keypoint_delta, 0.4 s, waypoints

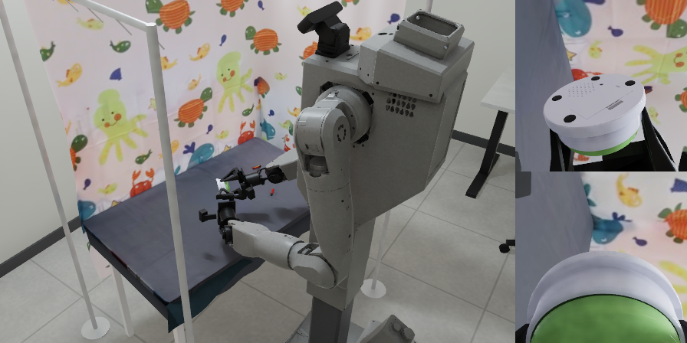R -132 1164 1581, -95 18 -25, -20 -98 3, 78. L -135 1158 1496, -22 3 97, 3 -100 4, 89. Base. Camera 1309, 0 56 83, 100 0 0

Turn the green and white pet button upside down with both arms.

R502512496486462487516470481 L503502507496498496503489503 B500500500
